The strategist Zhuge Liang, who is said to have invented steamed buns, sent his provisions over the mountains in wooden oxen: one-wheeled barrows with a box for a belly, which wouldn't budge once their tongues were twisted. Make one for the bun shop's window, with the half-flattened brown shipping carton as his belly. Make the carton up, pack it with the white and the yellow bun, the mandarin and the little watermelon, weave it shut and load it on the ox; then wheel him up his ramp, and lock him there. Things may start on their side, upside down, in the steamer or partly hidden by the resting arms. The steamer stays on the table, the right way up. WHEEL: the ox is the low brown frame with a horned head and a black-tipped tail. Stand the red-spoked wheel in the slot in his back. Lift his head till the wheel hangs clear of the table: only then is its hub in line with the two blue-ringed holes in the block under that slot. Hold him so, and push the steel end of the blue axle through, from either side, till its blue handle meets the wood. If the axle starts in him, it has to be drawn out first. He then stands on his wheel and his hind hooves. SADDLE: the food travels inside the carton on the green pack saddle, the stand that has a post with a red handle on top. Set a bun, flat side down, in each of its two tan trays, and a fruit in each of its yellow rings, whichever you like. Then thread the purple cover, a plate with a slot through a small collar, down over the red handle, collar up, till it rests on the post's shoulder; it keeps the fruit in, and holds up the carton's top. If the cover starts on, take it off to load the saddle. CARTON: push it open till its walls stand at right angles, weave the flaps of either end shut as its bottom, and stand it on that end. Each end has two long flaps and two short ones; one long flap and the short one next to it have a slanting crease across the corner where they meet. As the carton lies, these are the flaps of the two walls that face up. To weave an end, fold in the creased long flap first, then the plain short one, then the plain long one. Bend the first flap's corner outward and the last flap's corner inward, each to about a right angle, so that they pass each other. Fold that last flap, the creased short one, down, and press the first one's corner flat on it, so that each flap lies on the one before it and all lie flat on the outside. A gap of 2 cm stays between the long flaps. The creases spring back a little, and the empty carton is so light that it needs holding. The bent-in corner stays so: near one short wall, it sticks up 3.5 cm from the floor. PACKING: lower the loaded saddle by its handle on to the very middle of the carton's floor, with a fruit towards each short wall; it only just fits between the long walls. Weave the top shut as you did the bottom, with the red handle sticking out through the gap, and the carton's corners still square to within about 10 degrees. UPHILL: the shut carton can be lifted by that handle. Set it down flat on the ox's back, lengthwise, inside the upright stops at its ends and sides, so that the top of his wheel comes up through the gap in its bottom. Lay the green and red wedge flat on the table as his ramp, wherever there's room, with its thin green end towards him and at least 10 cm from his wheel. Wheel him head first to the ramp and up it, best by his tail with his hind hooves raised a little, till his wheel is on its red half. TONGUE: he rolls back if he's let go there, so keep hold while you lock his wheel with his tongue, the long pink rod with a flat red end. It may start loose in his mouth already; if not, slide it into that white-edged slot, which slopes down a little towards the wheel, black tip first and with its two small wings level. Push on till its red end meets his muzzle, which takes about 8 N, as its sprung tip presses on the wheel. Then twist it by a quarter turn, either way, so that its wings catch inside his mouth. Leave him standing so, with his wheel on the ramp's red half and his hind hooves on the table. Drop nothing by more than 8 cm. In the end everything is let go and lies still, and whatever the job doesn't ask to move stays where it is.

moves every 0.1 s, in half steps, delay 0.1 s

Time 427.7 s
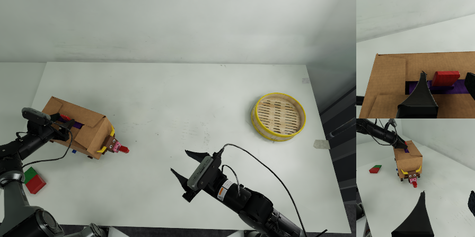C565 R499654287426536557562501579060 L395682334530553579592504462057

L499510497
L498498492
L496484488
L495462479
L493446471
L493446468496498502500
L490458469494496501500
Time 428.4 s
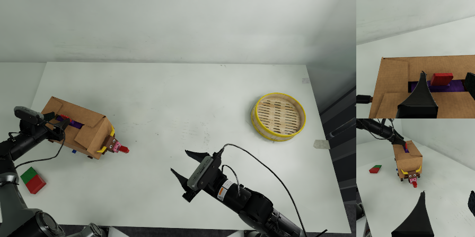C565 R499654287426536557562501579060 L394673331531552580592504462057

L484486467488490499525
L478508465485484497525
L469528457479476495513
L460542448473468493500
L455552442469464493500
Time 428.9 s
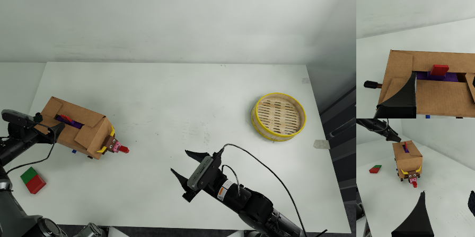C565 R499654287426536557562501579060 L389672325524558578596498472081

L451558437467460492500
L447558436467458494500
L444558437467456494500
L443560439469456496500
L443564439469456496500
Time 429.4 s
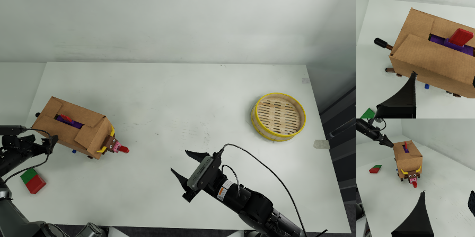C565 R499654287426536557562501579060 L380682313509573568599489500081

L443566439469456496500
L443568439469458496500
L459548457478470497500
L460554460478470497500
L456564455476468496500
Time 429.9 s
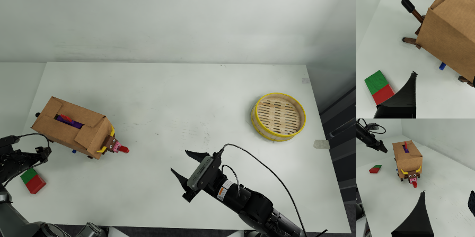C565 R499654287426536557562501579060 L372691304497583556596487525081

L461558461478472497500
L458564459476470496500
L455568456475468497500
L461562461478474497500
L460566460478472497500
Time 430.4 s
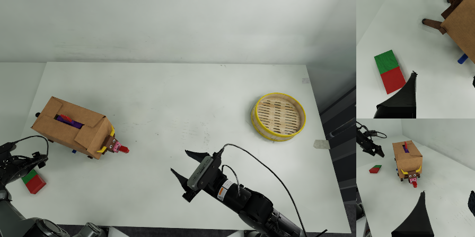C565 R499654287426536557562501579060 L365701296491590542588488545081

L456570458475470497500
L463564462478472497500
L462564459478472497500
L463562462480474498500
L465562463480476498500
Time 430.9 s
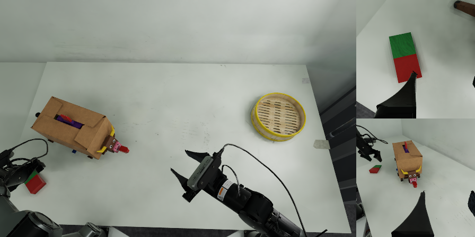C565 R499654287426536557562501579060 L358712290489595528578491562081

L475546473484484501500
L478538475487486501500
L480536476487488501500
L480536476487488501500
L480532479487490501500
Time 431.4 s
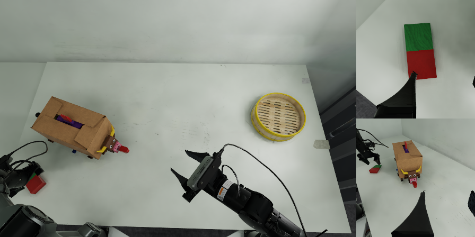C565 R499654287426536557562501579060 L355719286488597519571494571081

L484528481489492502500
L486520485492494502500
L485518487493494503500
L482518487493494503500
L480520486492494504500
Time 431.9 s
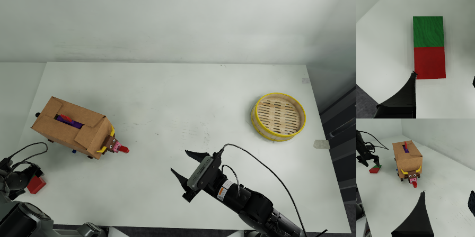C565 R499654287426536557562501579060 L354722284490598514567496575081

L481516489494496505500
L483510493495498507500
L486508495497500505500
L488506496
L488506496
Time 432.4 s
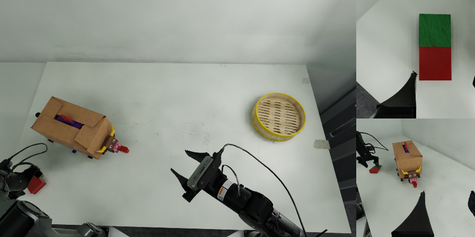C565 R499654287426536557562501579060 L352724283489599512565498576082

L488504496
L489504495
L489504495
L491504496
L491504496
L491504496
L491504496
L491504496
L491504499
L494504498
L497504501
hold
